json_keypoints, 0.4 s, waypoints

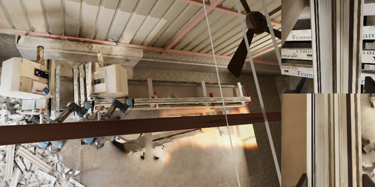R 462 -771 310, 21 -18 -96, -98 1 -21, 82. L 453 -214 329, 30 0 -95, -95 -1 -30, 88. Camera -2 -2 2652, 22 -39 -90, -9 -92 38
{"right": {"points": [437.4, -749.2, 425.1, 511.8, -771.5, 320.4, 412.3, -770.3, 298.9]}, "left": {"points": [416.9, -214.2, 443.2, 402.0, -214.7, 312.6, 504.5, -213.9, 345.2]}}

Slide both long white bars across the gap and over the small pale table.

{"right": {"points": [437.1, -747.5, 422.4, 493.6, -768.4, 313.4, 428.6, -767.7, 299.8]}, "left": {"points": [425.8, -212.9, 431.6, 407.8, -213.6, 301.4, 511.0, -211.8, 331.5]}}
